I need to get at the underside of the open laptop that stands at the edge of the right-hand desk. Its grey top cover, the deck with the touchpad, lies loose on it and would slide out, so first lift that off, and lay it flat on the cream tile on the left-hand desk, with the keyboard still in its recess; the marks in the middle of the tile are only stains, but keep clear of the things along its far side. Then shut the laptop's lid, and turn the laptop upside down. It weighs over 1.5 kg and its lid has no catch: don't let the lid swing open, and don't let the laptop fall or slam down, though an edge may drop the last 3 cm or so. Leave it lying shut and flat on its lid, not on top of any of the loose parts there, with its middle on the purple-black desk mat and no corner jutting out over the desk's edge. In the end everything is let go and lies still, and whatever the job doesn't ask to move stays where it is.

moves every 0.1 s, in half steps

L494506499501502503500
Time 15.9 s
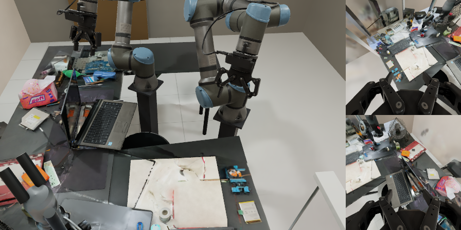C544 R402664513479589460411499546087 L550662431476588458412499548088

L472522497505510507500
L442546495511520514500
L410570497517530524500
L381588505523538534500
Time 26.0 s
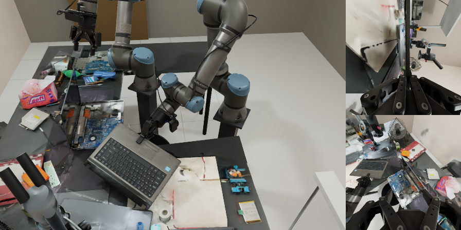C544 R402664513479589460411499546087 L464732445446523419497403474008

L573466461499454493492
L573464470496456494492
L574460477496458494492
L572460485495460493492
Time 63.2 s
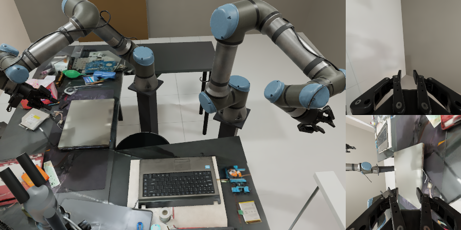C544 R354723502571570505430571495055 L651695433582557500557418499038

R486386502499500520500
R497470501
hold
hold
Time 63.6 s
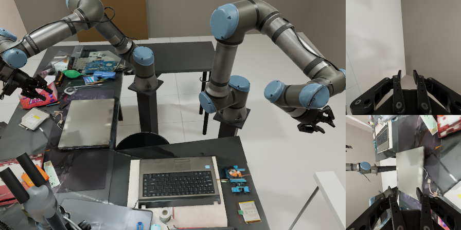C544 R353714502567574505426567495055 L651695433582557500557418499038

hold
hold
hold
hold
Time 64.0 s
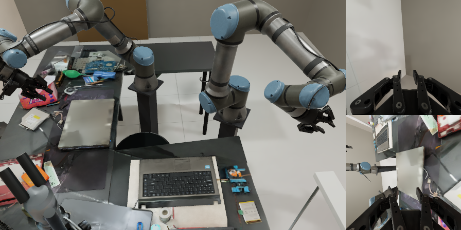C544 R353714502567574505426567495055 L651695433582557500557418499038

hold
hold
hold
hold
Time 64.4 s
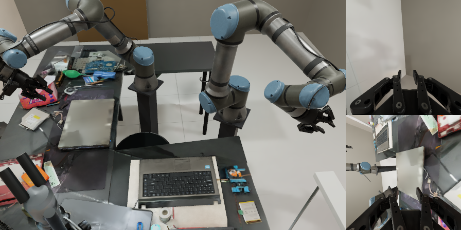C544 R353714502567574505426567495055 L651695433582557500557418499038

hold
hold
hold
hold
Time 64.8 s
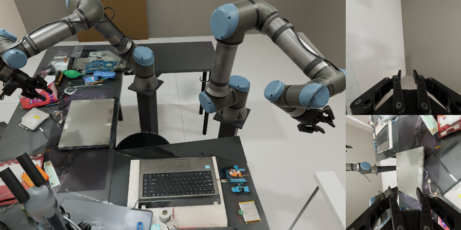C544 R353714502567574505426567495055 L651695433582557500557418499038

done
